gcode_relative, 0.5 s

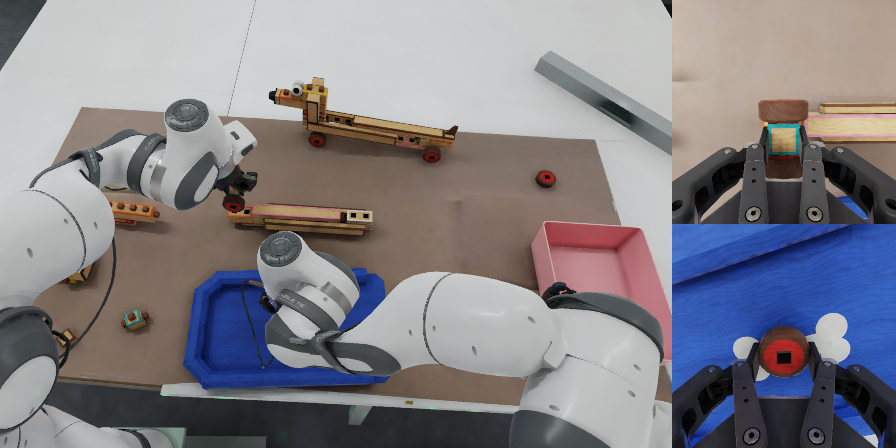R 305 93 26, 0 0 -100, -19 -98 0, 51. L 571 259 139, 25 0 -97, 0 -100 0, 31. Camera 0 -1 975, 51 1 -86, 6 -100 2

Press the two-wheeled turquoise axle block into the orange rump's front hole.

T1 G91 G1 X0.4 Y-0.4 Z-0.8 A-0.1 B0.0 C0.0 S11.7
T2 G91 G1 X0.6 Y-0.1 Z-0.9 A0.0 B0.1 C0.0 S0.0
